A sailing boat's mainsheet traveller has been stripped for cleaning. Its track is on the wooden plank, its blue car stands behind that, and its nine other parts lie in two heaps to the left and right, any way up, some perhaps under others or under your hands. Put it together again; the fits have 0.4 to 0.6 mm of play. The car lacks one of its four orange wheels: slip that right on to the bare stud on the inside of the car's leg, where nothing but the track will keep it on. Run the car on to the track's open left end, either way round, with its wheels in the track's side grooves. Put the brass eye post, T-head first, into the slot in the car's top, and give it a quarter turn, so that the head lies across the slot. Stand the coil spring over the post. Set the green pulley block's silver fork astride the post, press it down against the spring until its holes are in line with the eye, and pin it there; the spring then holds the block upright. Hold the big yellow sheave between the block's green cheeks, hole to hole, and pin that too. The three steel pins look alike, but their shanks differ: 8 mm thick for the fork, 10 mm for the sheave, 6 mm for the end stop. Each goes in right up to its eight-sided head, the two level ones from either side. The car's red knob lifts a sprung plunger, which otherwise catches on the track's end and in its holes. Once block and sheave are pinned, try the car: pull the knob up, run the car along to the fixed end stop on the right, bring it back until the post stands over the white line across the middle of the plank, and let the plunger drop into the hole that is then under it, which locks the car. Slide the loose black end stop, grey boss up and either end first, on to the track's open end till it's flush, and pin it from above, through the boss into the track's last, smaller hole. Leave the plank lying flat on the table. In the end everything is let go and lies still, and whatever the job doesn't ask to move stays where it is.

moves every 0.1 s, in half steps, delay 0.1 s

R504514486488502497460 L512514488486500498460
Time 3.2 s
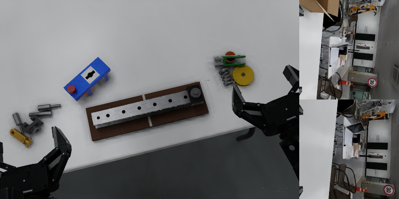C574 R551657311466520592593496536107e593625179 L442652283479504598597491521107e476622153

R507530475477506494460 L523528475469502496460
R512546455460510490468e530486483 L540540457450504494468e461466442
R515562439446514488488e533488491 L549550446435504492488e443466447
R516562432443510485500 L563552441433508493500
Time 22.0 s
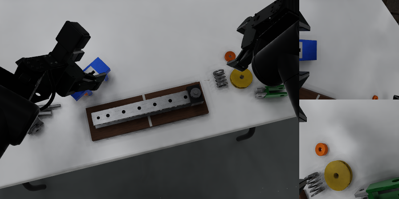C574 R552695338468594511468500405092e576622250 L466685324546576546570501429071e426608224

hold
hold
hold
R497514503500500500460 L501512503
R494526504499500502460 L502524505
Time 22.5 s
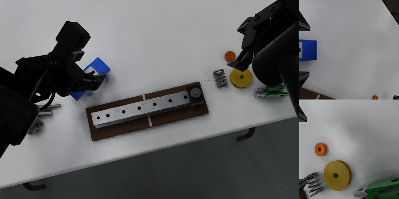C574 R552696338469594511467501406082e576621251 L466686324546576546570501429071e427608225

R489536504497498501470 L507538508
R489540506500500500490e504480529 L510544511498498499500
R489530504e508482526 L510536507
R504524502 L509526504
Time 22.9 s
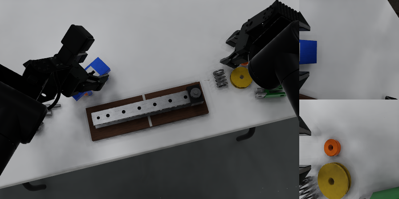C574 R550704339468594511467500406053e576619255 L468694326545576546571500429071e432610227

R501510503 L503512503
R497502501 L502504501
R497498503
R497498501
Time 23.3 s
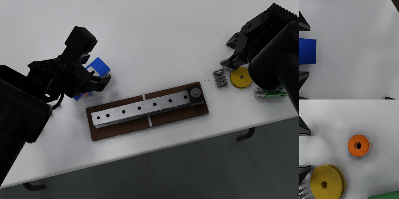C574 R550705339469594511467500406053e577618256 L468695326545576546571500429071e434611228

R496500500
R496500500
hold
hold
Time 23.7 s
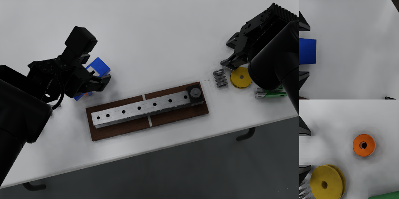C574 R550705339468594511467500405053e577618256 L468695326545576546571500429071e434611228

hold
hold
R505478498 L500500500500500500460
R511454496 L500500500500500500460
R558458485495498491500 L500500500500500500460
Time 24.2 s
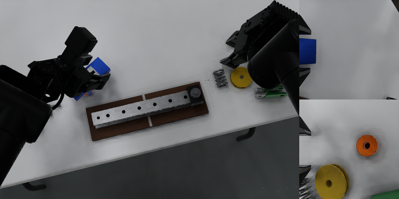C574 R550700339468594511467500405053e580619254 L468695326545576546571500429044e434611228

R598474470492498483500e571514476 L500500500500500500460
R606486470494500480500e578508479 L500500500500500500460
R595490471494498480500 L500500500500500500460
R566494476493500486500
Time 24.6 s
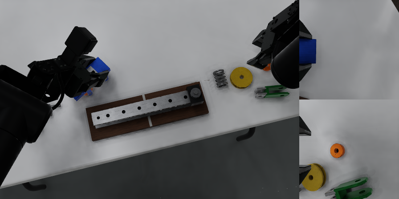C574 R569696334480598507468500405053e589621250 L468695326545576546571500429044e434611228

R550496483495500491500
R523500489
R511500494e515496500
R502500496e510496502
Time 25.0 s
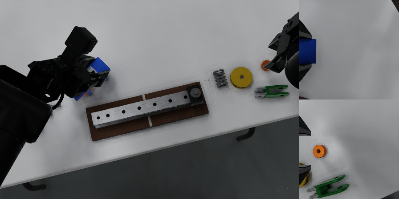C574 R574696332483598504468499405053e594621249 L468695326545576546571500429044e434611228

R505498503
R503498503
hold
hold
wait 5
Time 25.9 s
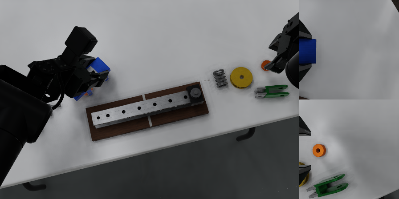C574 R575695332484599505468499405053e595621250 L468695326545576546571500429044e432610228

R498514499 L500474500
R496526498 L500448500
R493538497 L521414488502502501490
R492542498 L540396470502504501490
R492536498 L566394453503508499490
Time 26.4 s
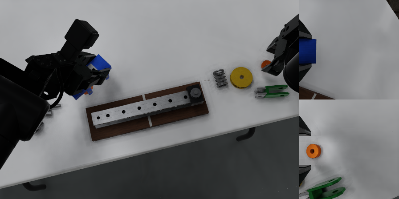C574 R575702332484599505468500405053e593621251 L473681323546577544570499428044e427608224

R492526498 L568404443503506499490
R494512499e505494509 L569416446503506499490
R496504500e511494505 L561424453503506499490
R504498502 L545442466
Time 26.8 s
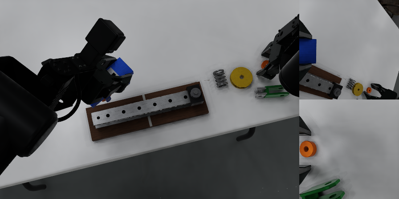C574 R574706332483598505468499405053e592620252 L487664311547577542567499426044e421606220

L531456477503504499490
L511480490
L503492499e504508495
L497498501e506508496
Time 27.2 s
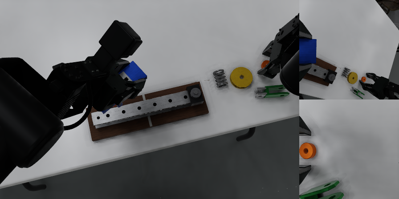C574 R574705332484599505468500405053e593619252 L490659309548577542566500425044e421606219

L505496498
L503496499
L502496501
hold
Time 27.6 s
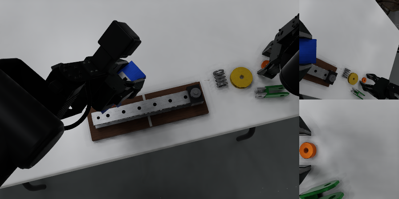C574 R574705332484599505468500405053e593619252 L490659308548577542566500425044e421607219

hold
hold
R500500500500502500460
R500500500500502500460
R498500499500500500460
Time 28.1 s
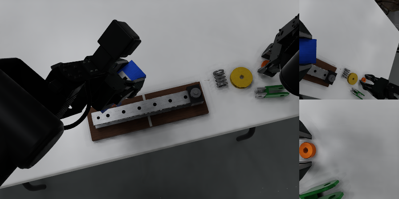C574 R574705332484599505468499405027e593620252 L490659309548577542566500425044e421607219

R497500501500500500474
R498500499500500500474
R500500500500500500474
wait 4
R500472500
R500444500
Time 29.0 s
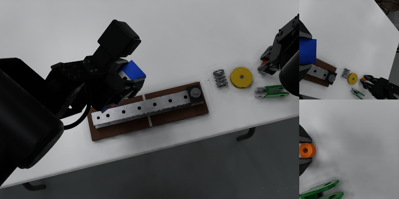C574 R574704332484599504468499405027e594620251 L490659309548576542566500425044e421607219

R478416496518484491490
R455404483531466481490
R429414467535454477490
R427426466539450472490
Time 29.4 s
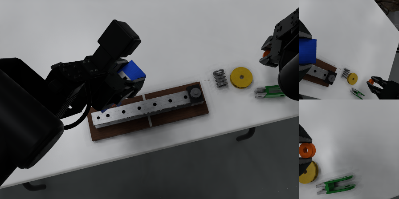C574 R567685331494598521488520403027e600622244 L490659309548576542566500425044e421607219

R424448465539448472490
R424464465539448472490e531498477
R425482467541448473490e524500480
R425494467541448473490
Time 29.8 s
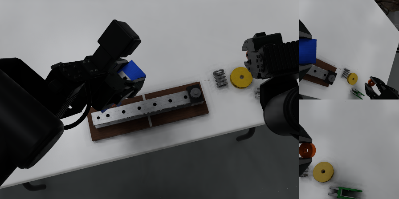C574 R552675326501587549529547417027e606623238 L490659309548576542566500425044e421607219

R424504465539450472490
R424506465539450472490
R426506465539450472490
R428508465540450470490
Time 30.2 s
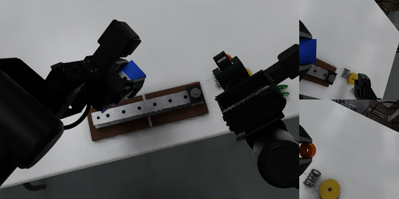C574 R536674320495568573565558451027e607624236 L490659309548576542566500425044e421607219

R427508466540450470490
R428506471539450472490
R425504472539450472490
R424502469540450470490e487506499
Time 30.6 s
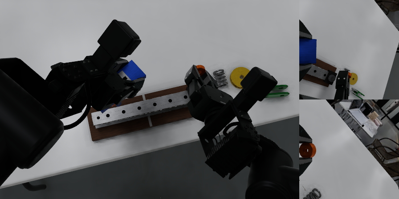C574 R521674314478546586587550496027e606624235 L490659309548576542566500425044e421607219

R424508469540450470490e483506499
R428516469539452472490
R428522469539450472490
R425524472539450472490
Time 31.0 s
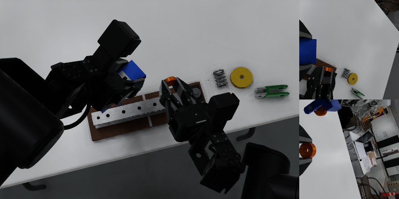C574 R506676308453526585588525541027e601625237 L490659309548576542566500425044e421607219

R426524483537456473490
R425518496532462478490
R442504515518478489490
R460492530506492496490
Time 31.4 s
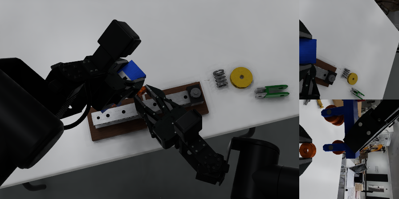C574 R492679306436517575576501564027e594625241 L490659309548576542566500425044e421607219

R480492519
R492494507
hold
hold
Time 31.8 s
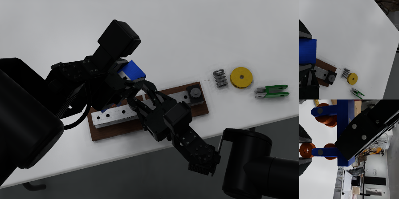C574 R489678309436517575576500565027e591625244 L490659309548576542566500425044e421607219

R502498501
R506494501499498497490
R506486501
R502480501
R500474500
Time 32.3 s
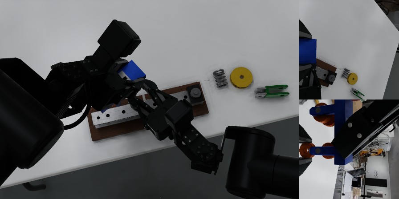C574 R490676309435518574575500566027e594624245 L490659309548576542566500425044e421607219

R502470501
R502470501
R502470501
R502476501
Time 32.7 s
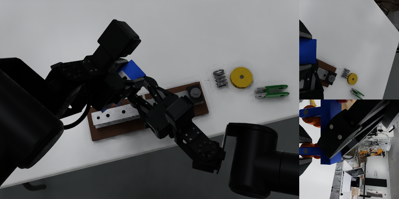C574 R490671309435518574575500566027e597622246 L490659309548576543566500425044e421607219

R502482501
R502492501
hold
hold
